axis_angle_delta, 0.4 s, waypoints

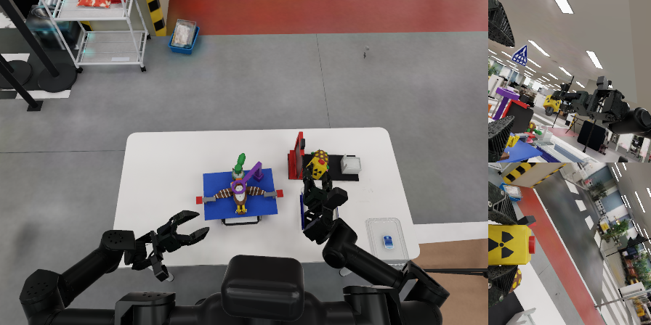R 512 -245 218, 95 -18 -26, -27 -87 -40, 48. L 331 149 229, 40 -90 17, -28 -30 -91, 85. Camera 1 41 1280, 45 -2 -89, -3 -100 1

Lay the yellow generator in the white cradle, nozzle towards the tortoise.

right position: 3.1 -6.5 -1.5; rotation: 0.49 0.56 -0.66 25.4; gripper: 0.4
left rotation: -0.75 0.13 -0.65 0.1; gripper: 8.4
